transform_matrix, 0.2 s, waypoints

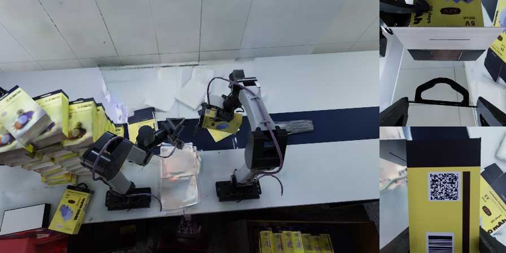R 295 -173 201, 8 42 -91, 96 -27 -3, 44. L 281 -15 175, 50 -87 -5, -1 5 -100, 61. Camera -145 -22 968, 46 -3 -89, -8 -100 -1
right matrix: 0.257 0.963 0.085 0.295 0.869 -0.269 0.415 -0.173 0.422 -0.033 -0.906 0.201; gripper: 0.044
left matrix: -0.867 -0.011 0.499 0.281 -0.499 0.046 -0.866 -0.015 -0.013 -0.999 -0.045 0.175; gripper: 0.061

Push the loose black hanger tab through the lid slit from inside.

right matrix: 0.259 0.962 0.086 0.295 0.869 -0.271 0.415 -0.173 0.422 -0.033 -0.906 0.201; gripper: 0.033
left matrix: -0.874 -0.023 0.485 0.274 -0.486 0.063 -0.872 -0.032 -0.011 -0.998 -0.067 0.172; gripper: 0.056
